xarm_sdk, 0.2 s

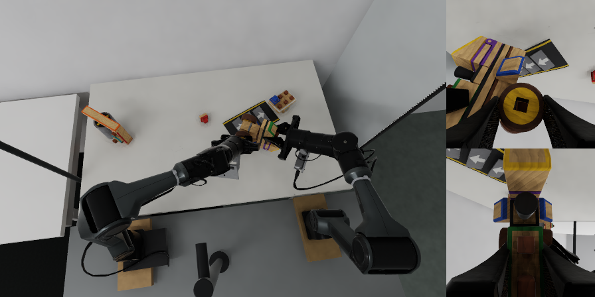R 274 -171 187, 46 74 -49, -87 47 -10, 31. L 268 -80 181, 55 -39 -74, 28 92 -28, 51. Camera -46 -5 908, 37 -2 -93, -9 -100 -2
right.set_servo_cartesian([274.1, -170.9, 186.8, -168.1, 59.7, -108.1])
right.set_gripper_position(283)
left.set_servo_cartesian([268.0, -80.4, 180.7, -159.4, 38.1, 176.1])
left.set_gripper_position(463)

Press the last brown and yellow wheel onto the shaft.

right.set_servo_cartesian([273.1, -169.4, 188.3, -168.1, 60.0, -107.2])
right.set_gripper_position(0)
left.set_servo_cartesian([269.0, -77.9, 179.4, -160.3, 38.1, 176.2])
left.set_gripper_position(84)
